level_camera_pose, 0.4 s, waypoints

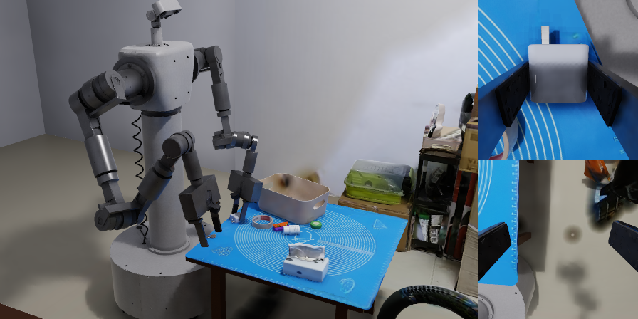R -88 748 1353, 23 97 -11, -37 -1 -93, 94. L -5 911 1812, -21 97 -15, -58 0 82, 48. Camera 931, 0 34 94, 100 0 0
R478687588523597489463499407094 L499728703479597485442500582048

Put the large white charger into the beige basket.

R478687588524597489463499407094 L502712705480597485441500581004
